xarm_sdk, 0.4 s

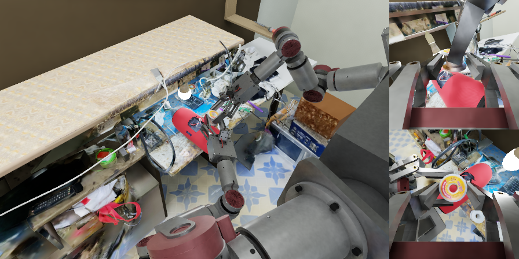R 438 -51 176, 38 53 -76, 80 -61 -3, 52. L 432 -43 166, 80 -60 -6, -58 -74 -34, 46. Camera -15 476 845, 50 -46 -73, -68 -73 0
right.set_servo_cartesian([437.9, -51.5, 176.5, -178.1, -40.3, 51.5])
right.set_gripper_position(533)
left.set_servo_cartesian([432.3, -43.1, 165.7, -99.2, -69.6, -118.5])
left.set_gripper_position(478)

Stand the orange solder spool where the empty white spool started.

right.set_servo_cartesian([456.7, -113.0, 145.0, -174.2, -36.9, 42.0])
right.set_gripper_position(406)
left.set_servo_cartesian([399.3, 40.1, 126.1, -109.1, -79.2, -101.4])
left.set_gripper_position(322)
